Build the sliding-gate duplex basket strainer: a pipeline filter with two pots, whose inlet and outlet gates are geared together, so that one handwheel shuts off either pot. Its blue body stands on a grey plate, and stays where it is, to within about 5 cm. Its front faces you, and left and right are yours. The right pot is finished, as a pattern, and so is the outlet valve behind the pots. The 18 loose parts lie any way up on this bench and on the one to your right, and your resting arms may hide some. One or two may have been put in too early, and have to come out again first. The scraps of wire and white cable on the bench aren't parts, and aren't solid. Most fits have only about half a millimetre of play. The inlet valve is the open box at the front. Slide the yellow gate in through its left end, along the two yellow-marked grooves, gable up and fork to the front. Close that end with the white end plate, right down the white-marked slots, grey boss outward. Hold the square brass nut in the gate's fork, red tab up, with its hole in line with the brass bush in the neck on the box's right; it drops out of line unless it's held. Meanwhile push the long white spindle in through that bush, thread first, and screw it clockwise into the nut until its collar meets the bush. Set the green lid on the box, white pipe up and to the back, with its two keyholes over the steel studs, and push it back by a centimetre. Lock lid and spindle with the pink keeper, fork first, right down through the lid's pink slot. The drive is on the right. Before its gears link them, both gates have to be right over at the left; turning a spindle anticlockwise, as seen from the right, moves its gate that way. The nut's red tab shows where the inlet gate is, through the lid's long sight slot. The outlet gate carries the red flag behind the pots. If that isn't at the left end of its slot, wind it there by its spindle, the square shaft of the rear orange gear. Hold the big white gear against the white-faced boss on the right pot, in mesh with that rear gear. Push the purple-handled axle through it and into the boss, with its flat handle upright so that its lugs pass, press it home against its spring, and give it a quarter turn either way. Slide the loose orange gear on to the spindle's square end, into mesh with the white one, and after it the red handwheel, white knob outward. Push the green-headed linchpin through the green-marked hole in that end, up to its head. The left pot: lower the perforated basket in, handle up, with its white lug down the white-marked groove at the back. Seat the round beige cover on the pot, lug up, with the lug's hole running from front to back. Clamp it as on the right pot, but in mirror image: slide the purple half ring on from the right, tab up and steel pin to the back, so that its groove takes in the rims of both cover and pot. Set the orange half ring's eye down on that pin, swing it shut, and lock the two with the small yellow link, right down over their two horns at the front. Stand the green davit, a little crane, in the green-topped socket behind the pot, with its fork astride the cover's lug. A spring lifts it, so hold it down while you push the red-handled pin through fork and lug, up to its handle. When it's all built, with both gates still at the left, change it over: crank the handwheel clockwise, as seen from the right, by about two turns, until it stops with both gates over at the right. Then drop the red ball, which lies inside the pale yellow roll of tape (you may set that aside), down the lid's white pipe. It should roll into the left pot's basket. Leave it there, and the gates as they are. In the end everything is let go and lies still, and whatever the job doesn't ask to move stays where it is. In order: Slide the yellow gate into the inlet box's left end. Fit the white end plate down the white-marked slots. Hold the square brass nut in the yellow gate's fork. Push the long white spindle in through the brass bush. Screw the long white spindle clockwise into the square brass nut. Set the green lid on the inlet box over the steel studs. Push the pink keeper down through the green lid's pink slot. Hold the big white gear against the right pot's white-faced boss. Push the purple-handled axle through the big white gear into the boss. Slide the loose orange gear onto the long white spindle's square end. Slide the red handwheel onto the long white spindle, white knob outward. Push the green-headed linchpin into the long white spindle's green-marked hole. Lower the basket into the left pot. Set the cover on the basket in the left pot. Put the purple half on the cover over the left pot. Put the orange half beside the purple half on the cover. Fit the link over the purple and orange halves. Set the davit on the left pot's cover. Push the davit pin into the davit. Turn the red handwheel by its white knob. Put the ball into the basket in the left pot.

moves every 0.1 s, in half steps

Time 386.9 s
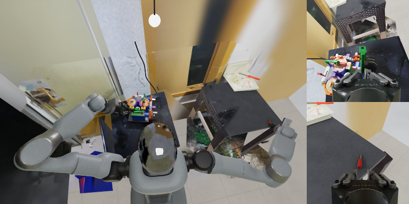C557 R726796387538575555585495448027e639712283 L459737387556578528514525404010e382646289

L497494512510510513491
L498488520514516520491
L497484527517520524491
L496478535517522526491
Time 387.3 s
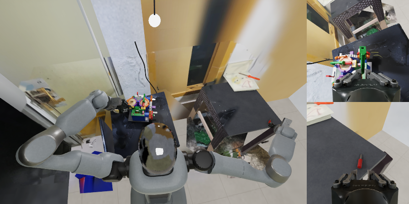C557 R726796387538575555585495448027e639712283 L458735392547583531496537407010e387641291

L494476539517522526491
L495472543517522524491
L495472543517524524491
L493472547517524524491
